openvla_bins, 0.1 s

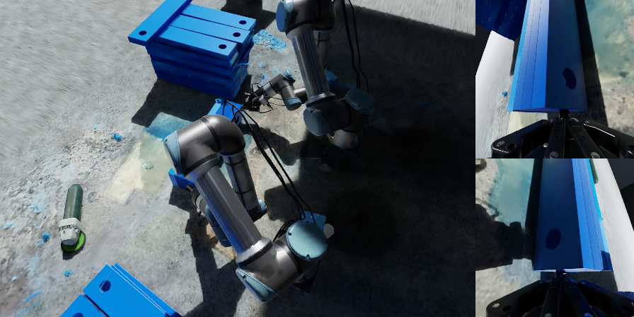R 20 -266 1555, -76 43 49, -64 -63 -43, 0. L -202 140 1283, -43 -16 89, 64 64 42, 0. Camera 1212, 0 -55 -83

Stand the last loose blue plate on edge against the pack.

128 128 128 128 128 128 0 129 128 128 128 128 128 1
